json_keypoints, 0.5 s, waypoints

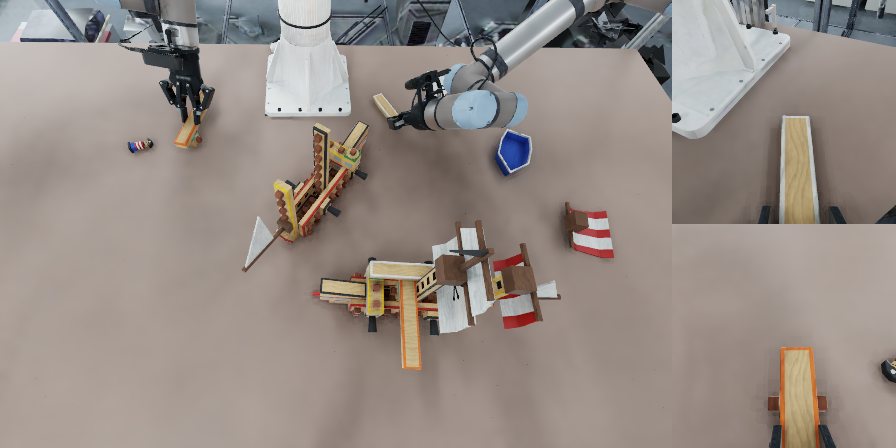R 180 -319 55, 51 -13 -85, -24 -97 0, 31. L 151 259 21, -62 -30 -72, -44 90 0, 47. Camera 803 7 704, -42 7 -91, 6 100 5
{"right": {"points": [118.7, -304.0, 157.0, 186.3, -294.4, 55.1, 174.1, -344.0, 55.1]}, "left": {"points": [225.6, 294.7, 107.1, 136.0, 288.9, 20.8, 165.4, 228.4, 20.5]}}

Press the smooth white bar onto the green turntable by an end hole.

{"right": {"points": [118.9, -304.6, 158.1, 183.0, -310.0, 56.2, 178.1, -329.8, 56.2]}, "left": {"points": [225.8, 294.6, 107.4, 145.0, 270.5, 20.9, 156.6, 246.8, 20.8]}}
